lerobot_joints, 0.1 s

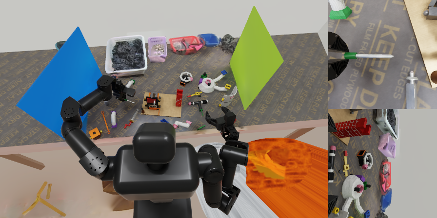R joints 24 -8 -48 -161 -26 61 38, 368 -336 217, 93 25 -26, 26 -97 1, 94. L joints -93 45 -104 -82 1 14 -67, 569 256 48, 14 -2 -99, -91 40 -13, 11. Camera -167 -34 1178, 49 0 -87, -3 -100 -1
{"right_j1.pos": 23.8, "right_j2.pos": -8.1, "right_j3.pos": -47.7, "right_j4.pos": -160.8, "right_j5.pos": -26.4, "right_j6.pos": 61.4, "right_j7.pos": 37.6, "right_grip.pos": 100, "left_j1.pos": -93.3, "left_j2.pos": 45.2, "left_j3.pos": -104.2, "left_j4.pos": -81.9, "left_j5.pos": 1.4, "left_j6.pos": 13.5, "left_j7.pos": -67.4, "left_grip.pos": 12}

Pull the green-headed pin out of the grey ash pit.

{"right_j1.pos": 23.8, "right_j2.pos": -8.1, "right_j3.pos": -47.7, "right_j4.pos": -160.8, "right_j5.pos": -26.4, "right_j6.pos": 61.4, "right_j7.pos": 37.6, "right_grip.pos": 100, "left_j1.pos": -93.1, "left_j2.pos": 46.6, "left_j3.pos": -104.6, "left_j4.pos": -82.3, "left_j5.pos": 0.6, "left_j6.pos": 11.3, "left_j7.pos": -66.4, "left_grip.pos": 0}
